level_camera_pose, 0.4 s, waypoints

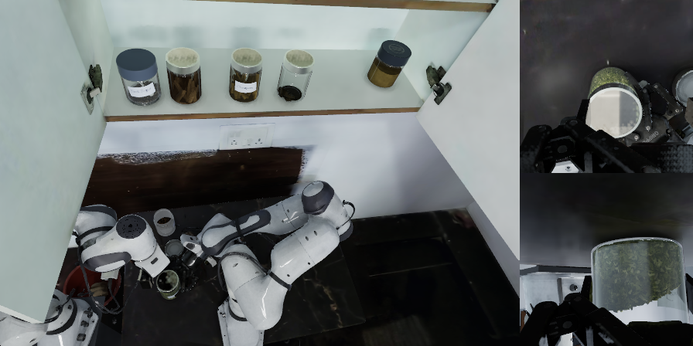R -196 1243 321, -58 47 -67, 76 -1 -66, 80. L -238 1093 340, -1 100 0, -8 0 100, 88. Camera 1277, 10 81 58, 99 -12 0
R451811330442547433576499434080 L441773335499600500492500600088

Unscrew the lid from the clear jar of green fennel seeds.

R451811330442547433576500435060 L450779329500600500492500600088
